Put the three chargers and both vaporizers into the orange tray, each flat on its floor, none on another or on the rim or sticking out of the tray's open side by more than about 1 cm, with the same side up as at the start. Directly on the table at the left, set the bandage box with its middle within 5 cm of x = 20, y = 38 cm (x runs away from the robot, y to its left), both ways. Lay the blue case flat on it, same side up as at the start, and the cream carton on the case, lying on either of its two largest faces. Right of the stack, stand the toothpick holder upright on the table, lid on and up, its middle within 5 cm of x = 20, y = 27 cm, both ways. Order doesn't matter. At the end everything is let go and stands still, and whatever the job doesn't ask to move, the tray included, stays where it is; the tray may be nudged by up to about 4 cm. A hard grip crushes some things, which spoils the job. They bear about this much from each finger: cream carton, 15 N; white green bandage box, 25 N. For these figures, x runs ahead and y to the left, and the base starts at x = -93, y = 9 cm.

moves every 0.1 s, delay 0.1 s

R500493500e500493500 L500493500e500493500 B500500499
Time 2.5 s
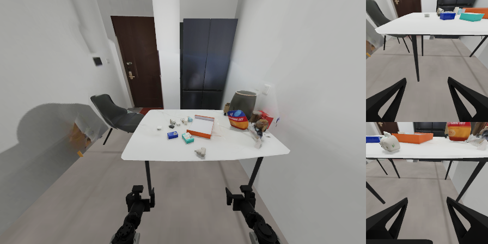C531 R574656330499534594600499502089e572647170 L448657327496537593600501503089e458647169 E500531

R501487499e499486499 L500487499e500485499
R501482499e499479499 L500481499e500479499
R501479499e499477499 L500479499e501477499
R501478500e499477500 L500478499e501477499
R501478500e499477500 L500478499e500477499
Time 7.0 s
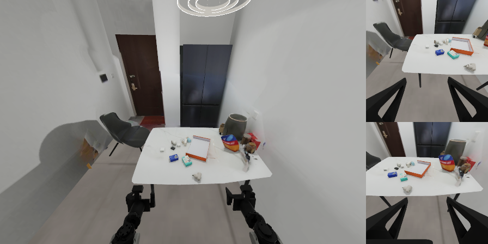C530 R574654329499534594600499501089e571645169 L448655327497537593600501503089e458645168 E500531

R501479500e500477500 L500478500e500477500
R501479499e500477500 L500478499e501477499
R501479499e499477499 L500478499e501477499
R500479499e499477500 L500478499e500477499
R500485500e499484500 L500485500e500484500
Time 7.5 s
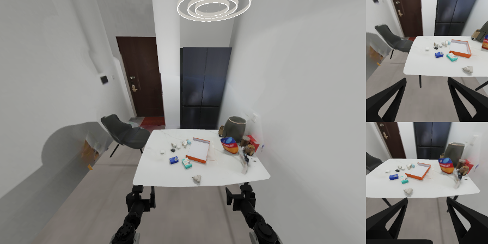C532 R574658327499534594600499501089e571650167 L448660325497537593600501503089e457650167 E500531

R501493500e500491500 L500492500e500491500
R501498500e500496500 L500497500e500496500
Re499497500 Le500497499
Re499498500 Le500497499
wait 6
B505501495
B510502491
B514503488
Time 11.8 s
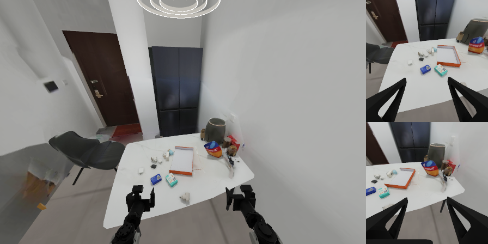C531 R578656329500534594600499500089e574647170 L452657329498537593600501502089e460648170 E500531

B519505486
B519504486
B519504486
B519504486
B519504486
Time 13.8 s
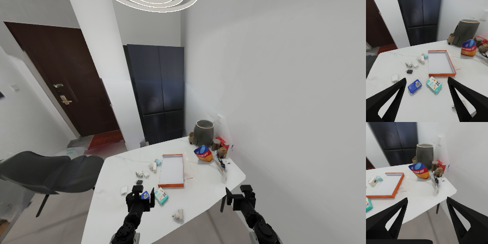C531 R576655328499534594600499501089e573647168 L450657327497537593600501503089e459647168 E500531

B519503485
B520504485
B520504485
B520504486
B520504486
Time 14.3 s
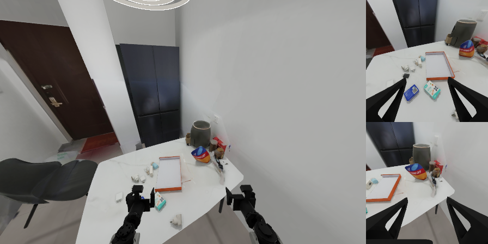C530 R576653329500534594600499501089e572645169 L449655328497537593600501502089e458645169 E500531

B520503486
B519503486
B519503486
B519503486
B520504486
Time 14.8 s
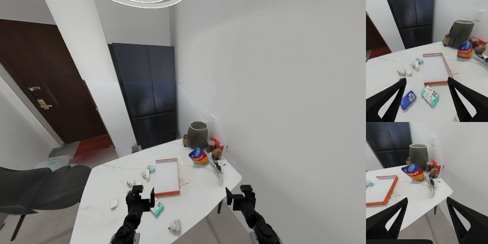C531 R576654330497534594600499503089e576645171 L450655326495537593600501505089e463646168 E500531

B520504485
B520504486
B520504486
B520503486
B520503485
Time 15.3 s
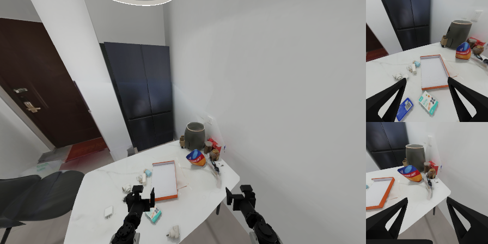C531 R575655329500534594600499501089e572646170 L448657328497537593600501503089e458647169 E500531

B520503485
B519504486
B519504486
B519504486
B520503486
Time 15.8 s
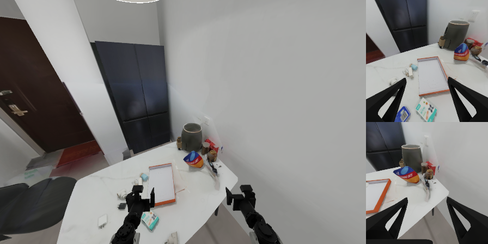C531 R576657328501534594600499500089e571649169 L449659328498537593600501501089e457649170 E500531

B520503485
B520503485
B520504486
B519504486
B519504486
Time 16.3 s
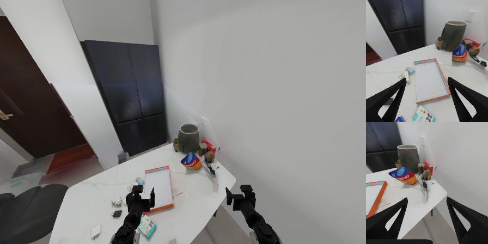C532 R577656329498534594600499502089e576648169 L451658326496537593600501504089e462648168 E500531

B519504486
B520504486
B520504485
B520504485
B520503485
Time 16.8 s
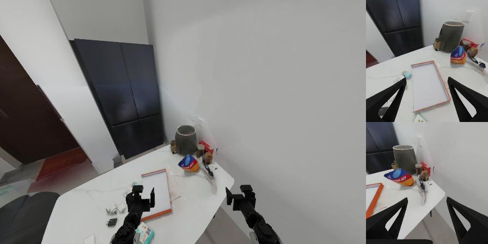C530 R576655328499534594600499502089e574646169 L450656327497537593600501503089e460646168 E500531

B520503486
B520503486
B520504486
B519504486
B519504486
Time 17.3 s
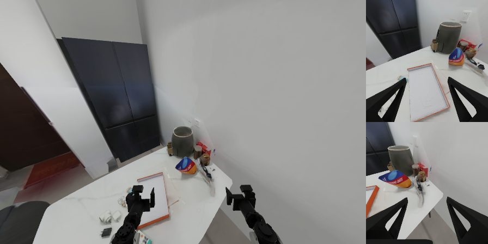C531 R575656327500534594600499501089e572648168 L449658327497537593600501502089e458648168 E500531

B519504486
B520504486
B520504486
B520504486
B520504486
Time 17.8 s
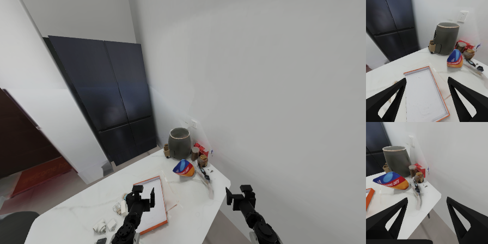C531 R577656330500534594600499501089e573647171 L450657329498537593600501502089e459648171 E500531

B520504486
B519504485
B519504485
B514503490
B510502495
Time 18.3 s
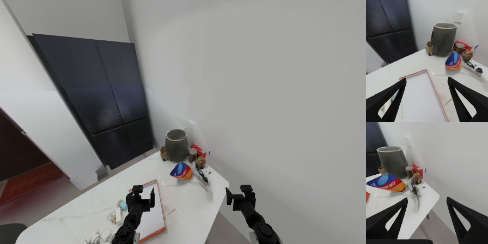C531 R573659327500534594600499500089e569650168 L446660327498537593600501502089e455651168 E500531

B506501498
hold
hold
hold
hold
E657616
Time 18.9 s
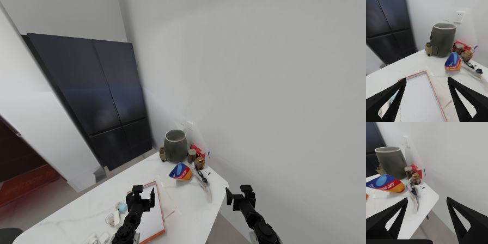C531 R576655334499534594600499502089e574646174 L450656331496537593600501503089e460647173 E503533

E657616
E620570
E548513
E507499
hold
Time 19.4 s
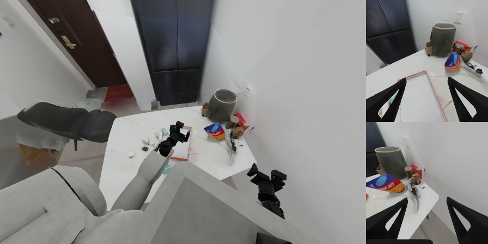C555 R610647278549534580586499449089e524638144 L501648343546537581587501450089e426638203 E531555

hold
L498502493499503501490
L496505486497505502490
L491514470494511504495
L487521458492516506500
L480529446490520510500
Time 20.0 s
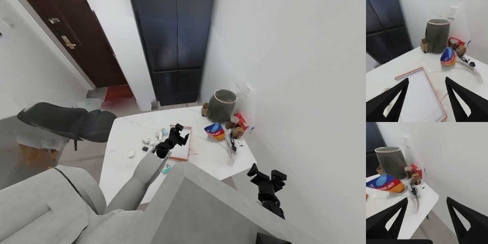C555 R610647278549534580586499449089e524638144 L500653333556544571578501438079e415633201 E531555

L478533440490523511500
L478533437490524512500
L478533435491525513500
L478532434492526514500
L478533432493527515500e445456520
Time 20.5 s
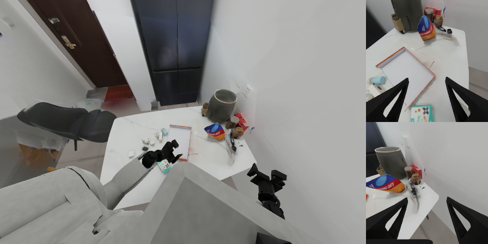C555 R610647278549534580586499449089e524638144 L492667308566563541552501415079e389618202 E531555

L477534430494528516500e450457525
L476534430495527516500e455459530
L478534434497526516500e462465535
L479534436498526515500e469472539
L485530450499521512500
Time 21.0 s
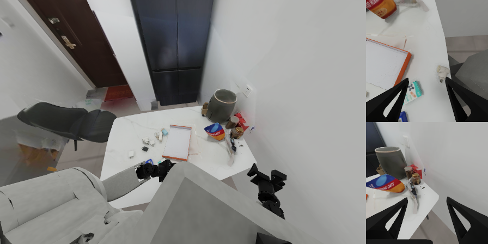C555 R610647278549534580586499449089e524638144 L484683276559580508512501401079e369603212 E531555

L489527466500515509500
L497518485500507505500
L503510497500502502500e499503519
L503503503e498500516
L500500503
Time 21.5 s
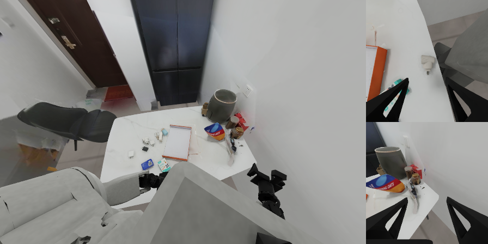C555 R610647278549534580586499449089e524638144 L482694262550586497494500400079e365600222 E531555

L499499504
hold
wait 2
L501503499501501500500
L502507497
L508516496
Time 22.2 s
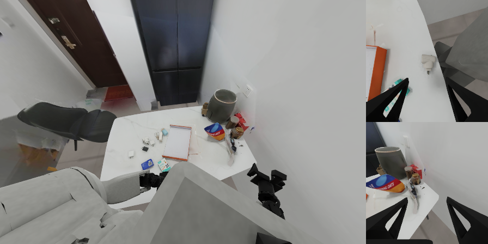C555 R610647278549534580586499449089e524638144 L481695262549587497493500400079e365601225 E531555

L514522498502500500500e511516509
L519527501e516522512
L520528505
L518527509
L520524506
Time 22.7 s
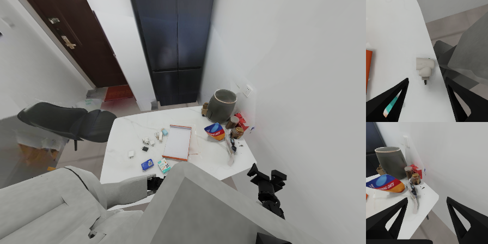C555 R610647278549534580586499449089e524638144 L488710261548588498493502400079e371610227 E531555

L518519501
L514515502e513513505
L511513502e510510505
L510511504
L507508505
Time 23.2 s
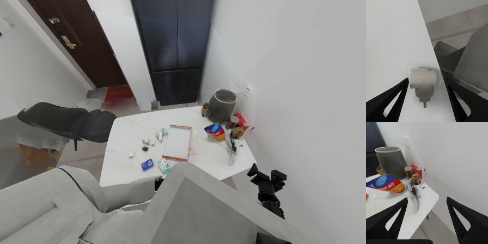C555 R610647278549534580586499449089e524638144 L494719260549587498492502400079e378617227 E531555

L507504502
L505500499
L503499500
L502498501
L501498501
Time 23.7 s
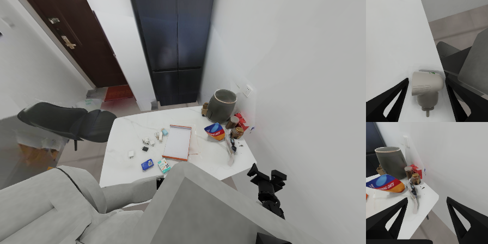C555 R610647278549534580586499449089e524638144 L495721261549587498493502400079e380620227 E531555

L501498500
L501498500
L501498500
L501498500
L501498501
L500498501
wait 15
L501498500500500500494
L501498500500500500494
L500499500500500500489
L500499500500500500489
L500498500500500500489
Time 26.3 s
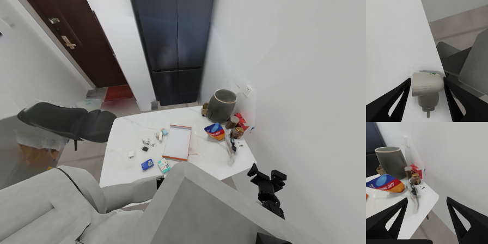C555 R610647278549534580586499449089e524638144 L495721261549587498493502400064e380620227 E531555

L500498500500500500489
L500499500500500500489
L500499500500500500489
L500498500500500500494
L500498500500500500494
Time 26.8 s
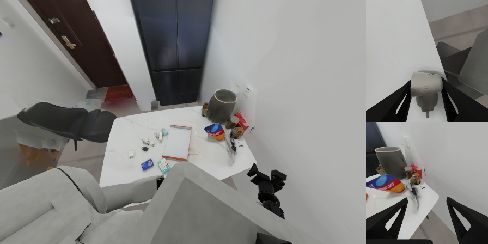C555 R610647278549534580586499449089e524638144 L495721261549587498493502400055e380620227 E531555

L500496500500500500494
L500493500500500500505
L499483499
L500473499
L499463502
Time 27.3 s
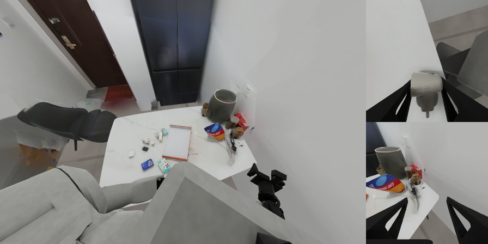C555 R610647278549534580586499449089e524638144 L496716261550587499493503400055e379618228 E531555

L498457504
L500461517
L501468528
L503480548500501500500
L504489563
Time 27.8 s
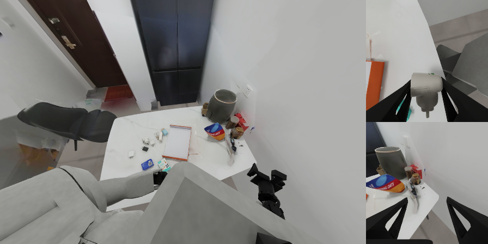C555 R610647278549534580586499449089e524638144 L496700270549587496492500400055e375615235 E531555

L506493572501502499500
L505497573
L505497573
L505496573501501500500
L506495573
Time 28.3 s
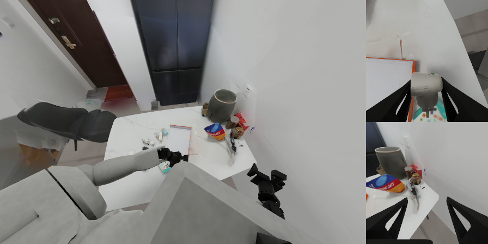C555 R610647278549534580586499449089e524638144 L497700300549587495490500401055e380619252 E531555

L505496572502501500500
L505495549
L505495547501501499500
L503497527
L502499540
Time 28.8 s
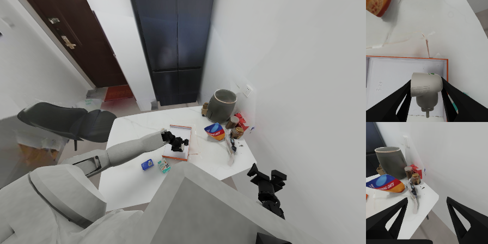C555 R610647278549534580586499449089e524638144 L498700328549587494487500401055e388622269 E531555

L503496533
L506499540
L506506545500500499500
L509516536
L510522527
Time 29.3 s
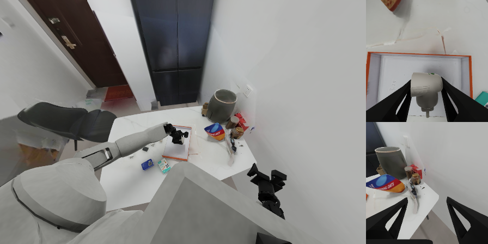C555 R610647278549534580586499449089e524638144 L499703345549587494488500401055e395624276 E531555

L509529508
L510533495
L507526494
L505517497
L504507501
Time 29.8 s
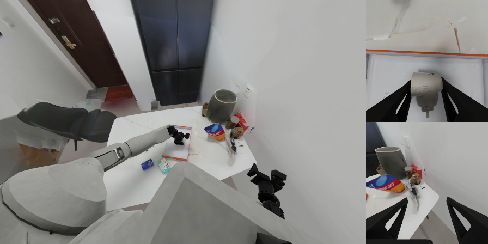C555 R610647278549534580586499449089e524638144 L502719346549587492488498401055e405630278 E531555

L503500504
L502498503501501500521
L501498501500501500521
L500497502500500500513
L501497501
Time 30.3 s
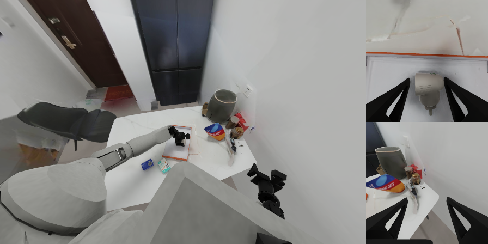C555 R610647278549534580586499449089e524638144 L503718347550586494487500401074e406630278 E531555

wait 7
L499496499
L499493498
L499481497
L498469496
L490462498500503501505
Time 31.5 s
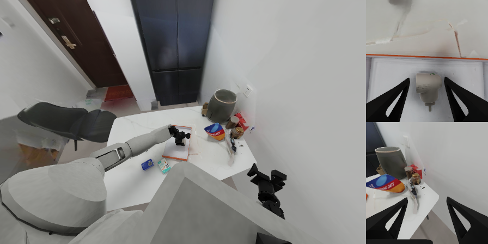C555 R610647278549534580586499449089e524638144 L504712347550586494487500401074e403628279 E531555

L481460500501505502505
L462470505502509504500
L447480508502512506500
L433492510502515508500
L426497511502517508500
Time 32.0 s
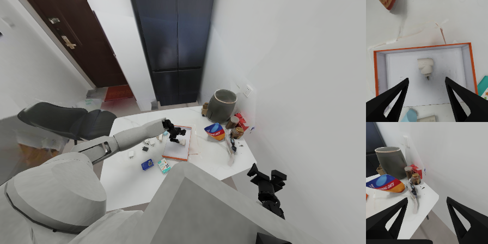C555 R610647278549534580586499449089e524638144 L487699348543589487469501405078e389615283 E531555

L423499512504518508500
L421500512504518509500
L422501509504518509500
L423500510504518508500
L423500509504518508500
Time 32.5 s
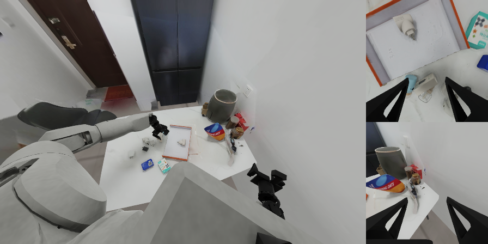C555 R610647278549534580586499449089e524638144 L454699353528594482443502418078e376599288 E531555

L423500509505517507500
L427501508505517506500
L428502506505517507500
L443506504504513506500
L458509502502509504500
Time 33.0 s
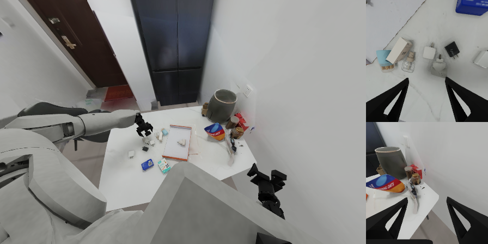C555 R610647278549534580586499449089e524638144 L417700358511598486419501441078e368583290 E531555

L479511499500504501500
L491510496500502500500
L499506497
L500501497
L500499498
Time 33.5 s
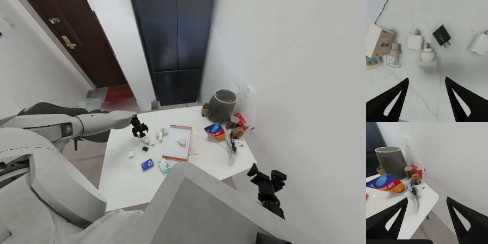C555 R610647278549534580586499449089e524638144 L411704358509599487417501445078e367582290 E531555

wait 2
L500502496
L501505494
L502512492499500500500
L503520489
L504524490
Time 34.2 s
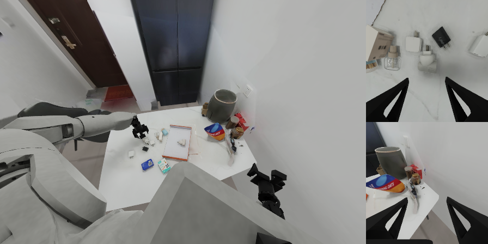C555 R610647278549534580586499449089e524638144 L411707356509599486416500445078e367584289 E531555

L505522493
L506517499
L505514500
L504513500
L503512499
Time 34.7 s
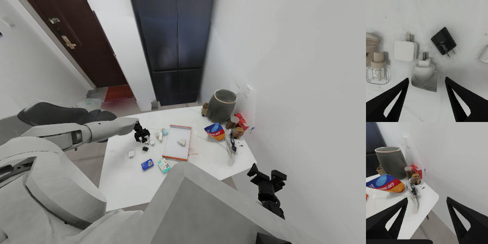C555 R610647278549534580586499449089e524638144 L412717353509599486417500445078e371593286 E531555

L503509498
L503505500
L502501501
L501499502
L500498501
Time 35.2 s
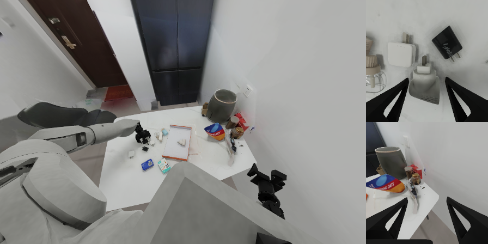C555 R610647278549534580586499449089e524638144 L413721352510598486417500445078e373596285 E531555

L500498501
L500498501
L500498501
L500498501
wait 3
L500499500499499500494
L500499500499499500494
L501499500500500500489
L501498499500500500489
L500499499500500500489
L499499499500500500489
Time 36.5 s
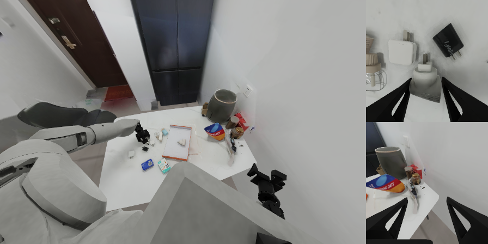C555 R610647278549534580586499449089e524638144 L413721353510599486417500444060e373597286 E531555

L500498500500500500489
L500498500500500500489
L500498500500500500494
L500499500500500500494
L499496500500500500494
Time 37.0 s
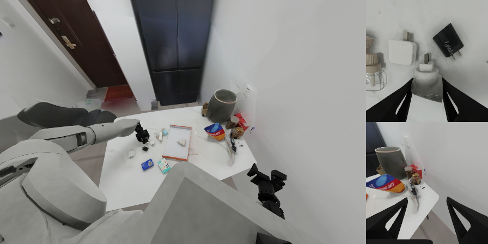C555 R610647278549534580586499449089e524638144 L413721353510599486417500444055e372596286 E531555

L499493500500500500505
L497482500
L496472500
L498460503500499501500
L502454505500498501500
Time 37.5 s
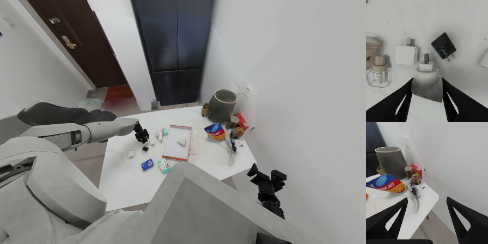C555 R610647278549534580586499449089e524638144 L413715351511598485417500444055e370591286 E531555

L521461506501494500500
L533470508501490501500
L554485508500485500500
L570495509499482499500
L581498512500480497500
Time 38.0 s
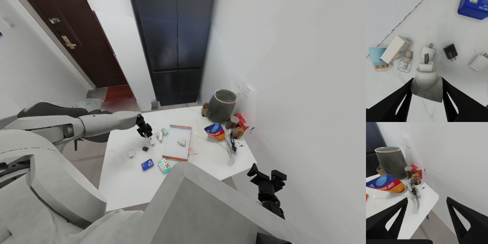C555 R610647278549534580586499449089e524638144 L426701356509599487429497430055e369586289 E531555

L583497514501480496500
L579496515501481497500
L550496509501489498500
L551496509501489498500
L556497512500484501500
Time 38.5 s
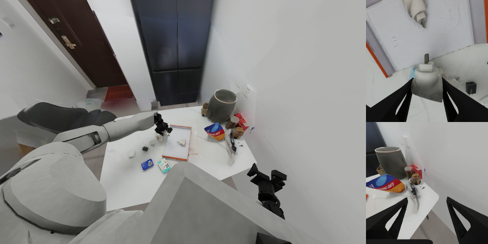C555 R610647278549534580586499449089e524638144 L460701361515599492455499411055e387609290 E531555

L573497517501480499500
L581497514501482497500
L574501512500483498500
L555512511500487499500
L541522508500491498500
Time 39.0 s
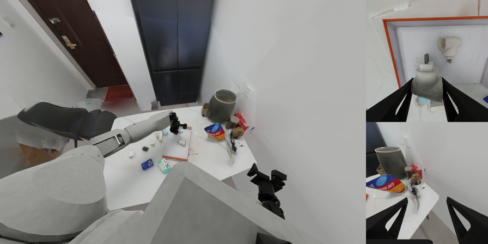C555 R610647278549534580586499449089e524638144 L489703367516599497483499402055e406622293 E531555

L522530504500495499500
L509535501
L504529499
L504521500
L504509503
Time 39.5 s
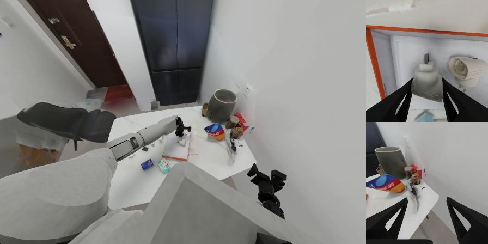C555 R610647278549534580586499449089e524638144 L496720367516599496489498401055e420629292 E531555

L504500505
L502498503501500500520
L501499501501500500520
L501499501500500500513
L501498501
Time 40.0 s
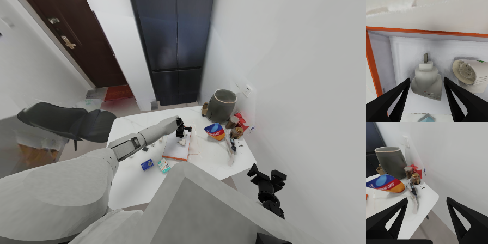C555 R610647278549534580586499449089e524638144 L497720368517599498489499401073e421630292 E531555

L500498501
L501497502
L500498501
L500498500
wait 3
L500496500
L500493500
L499481500
L500471499
L490463500501503500494
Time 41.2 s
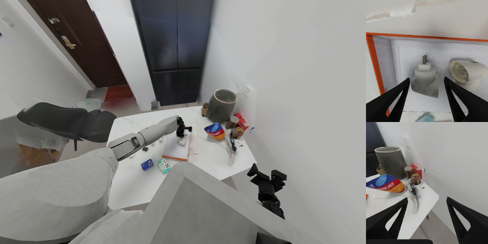C555 R610647278549534580586499449089e524638144 L499714368517598497489499401074e418628292 E531555

L481462498501506500494
L463471493501512501491
L451481488500517501494
L437492484500522502500
L430499483500523502500
